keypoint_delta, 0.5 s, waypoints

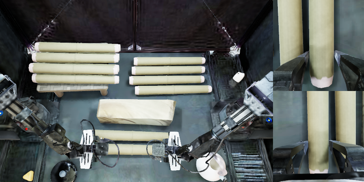R 135 927 161, -41 90 17, 3 -18 98, 42. L -148 926 166, 43 89 14, 0 15 -99, 47. Camera 959, 2 90 44, 100 -2 0

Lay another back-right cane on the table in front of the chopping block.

R500504500500503485500497515 L499506498502502485502498515
